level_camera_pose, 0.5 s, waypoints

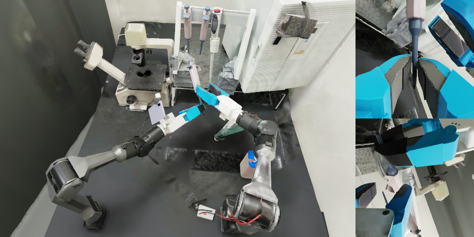R 129 667 605, -54 26 80, -82 -36 -44, 56. L 123 736 557, 74 9 67, 43 -83 -35, 8. Camera 992, 2 83 56, 100 -3 0
R532667401446526580418464456056 L531684389574509567543417465008

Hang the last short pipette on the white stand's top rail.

R555670404467529590409467477059 L526666404559485579566452442000
